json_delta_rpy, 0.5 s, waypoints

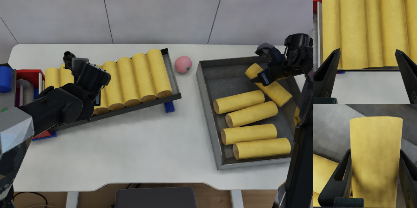R 521 -394 65, 38 28 -88, 57 -82 -2, 54. L 390 212 195, 65 27 -71, 12 -96 -26, 77. Camera -7 3 863, 47 -2 -88, -2 -100 1

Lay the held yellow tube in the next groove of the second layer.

{"right": {"position": {"x": -31.1, "y": 103.3, "z": 176.0}, "rotation": {"roll": 13.3, "pitch": -5.2, "yaw": -15.7}, "grip": 0.43}, "left": {"position": {"x": -18.8, "y": -86.2, "z": 65.1}, "rotation": {"roll": -7.3, "pitch": -8.3, "yaw": -12.8}, "grip": 0.81}}
